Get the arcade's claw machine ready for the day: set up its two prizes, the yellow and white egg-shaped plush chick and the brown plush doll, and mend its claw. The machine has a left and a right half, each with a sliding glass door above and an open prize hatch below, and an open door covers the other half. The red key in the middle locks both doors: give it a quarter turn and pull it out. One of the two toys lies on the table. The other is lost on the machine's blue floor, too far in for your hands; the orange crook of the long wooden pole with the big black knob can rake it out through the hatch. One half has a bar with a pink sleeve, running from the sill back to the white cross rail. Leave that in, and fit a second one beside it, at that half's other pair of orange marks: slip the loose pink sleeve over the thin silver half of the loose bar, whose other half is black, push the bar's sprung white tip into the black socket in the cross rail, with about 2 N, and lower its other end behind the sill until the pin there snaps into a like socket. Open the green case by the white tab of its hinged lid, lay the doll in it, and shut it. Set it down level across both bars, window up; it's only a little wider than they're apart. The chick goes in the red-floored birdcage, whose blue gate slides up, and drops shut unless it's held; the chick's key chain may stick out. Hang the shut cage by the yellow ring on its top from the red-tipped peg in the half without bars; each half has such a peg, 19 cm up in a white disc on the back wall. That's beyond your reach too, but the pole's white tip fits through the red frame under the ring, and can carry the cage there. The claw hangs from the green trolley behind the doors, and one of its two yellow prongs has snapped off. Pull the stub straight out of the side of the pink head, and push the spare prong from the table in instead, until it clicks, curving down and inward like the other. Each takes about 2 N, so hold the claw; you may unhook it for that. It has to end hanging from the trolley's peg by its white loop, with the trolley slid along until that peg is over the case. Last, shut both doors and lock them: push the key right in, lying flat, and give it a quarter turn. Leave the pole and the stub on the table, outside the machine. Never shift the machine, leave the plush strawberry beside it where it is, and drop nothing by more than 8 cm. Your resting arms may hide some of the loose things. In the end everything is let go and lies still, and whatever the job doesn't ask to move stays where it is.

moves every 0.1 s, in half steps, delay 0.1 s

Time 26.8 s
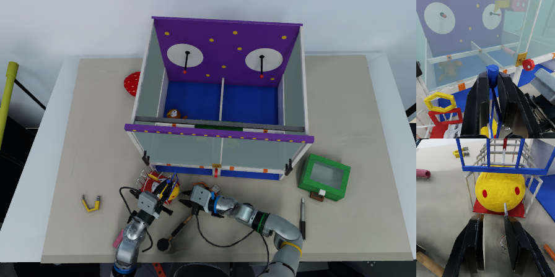C566 R469752309410537523523498597024e550721273 L466719312550507586586503450010e434738237

R468502517 Le488492499
R469502519 Le487492498
R469502519
R470502521
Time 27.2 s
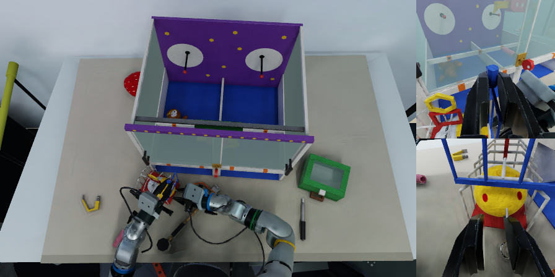C566 R463751311410537522523497597024e545722275 L466719312550507586586503450010e432737237

R484502516
R495502511
R527498493500500500511
R552496479500500500511
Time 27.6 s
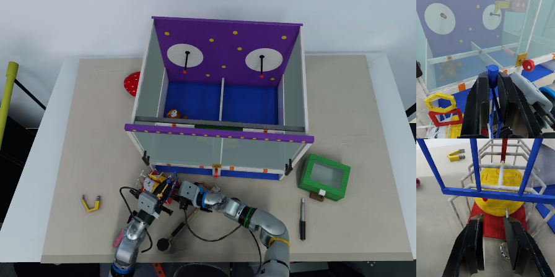C566 R460752313410538523523497597026e543722276 L466719312550507586587503450010e432737236

R566484463499498502506
R560472454
R547474465
R532466479499512504500 L500524500e496498485
